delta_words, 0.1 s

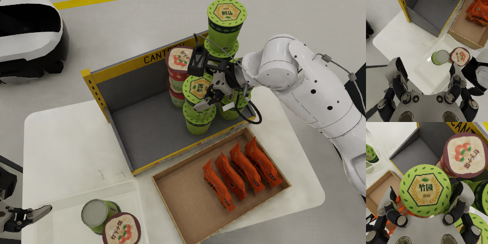R 46 608 413, -69 71 16, 24 1 97, 125. L -341 599 122, 38 70 60, 85 0 -53, 103. Camera 897, 0 89 46, 100 0 0

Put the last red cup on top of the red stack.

R right 16 up 27 near 6 tipaway 0 open 2 L right 0 open 1
